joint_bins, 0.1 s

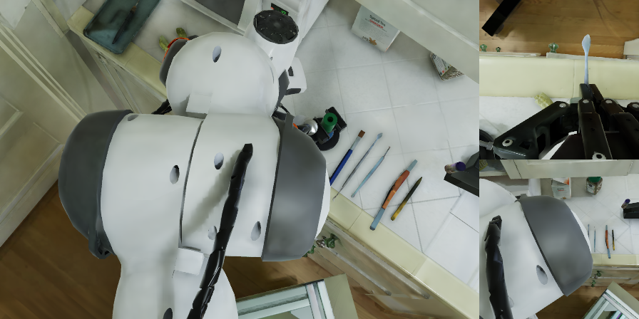R joints -22 25 -1 -134 18 151 9, 431 -171 75, -8 18 -98, 75 66 6, 5. Camera 109 -94 1107, 23 -5 -97, -23 -97 0

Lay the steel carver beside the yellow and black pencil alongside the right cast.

128 133 128 134 128 126 130 0
